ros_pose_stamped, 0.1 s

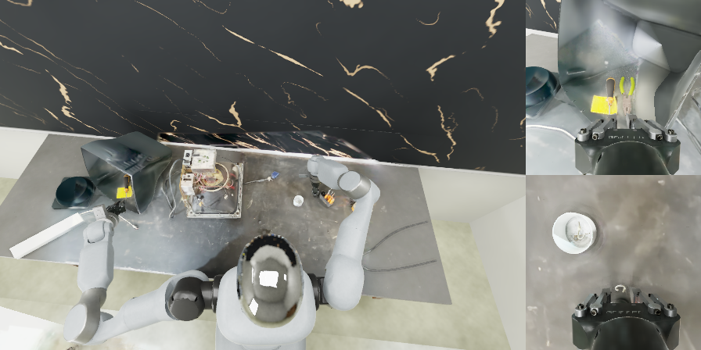R 569 -320 16, -3 -15 -99, 98 -17 0, 30. L 480 703 144, 77 18 -61, 22 -97 0, 17. Camera -88 29 1347, 51 -3 -86, -3 -100 2
right_pose: {position: {x: 0.5690, y: -0.3204, z: 0.0162}, orientation: {x: 0.763, y: 0.641, z: -0.061, w: 0.050}}
right_gripper: {position: 0.0300}
left_pose: {position: {x: 0.4803, y: 0.7030, z: 0.1445}, orientation: {x: -0.892, y: -0.101, z: -0.437, w: 0.049}}
left_gripper: {position: 0.0169}

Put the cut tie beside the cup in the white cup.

right_pose: {position: {x: 0.5700, y: -0.3233, z: 0.0117}, orientation: {x: 0.762, y: 0.643, z: -0.063, w: 0.052}}
right_gripper: {position: 0.0308}
left_pose: {position: {x: 0.4803, y: 0.7030, z: 0.1445}, orientation: {x: -0.892, y: -0.101, z: -0.438, w: 0.049}}
left_gripper: {position: 0.0184}
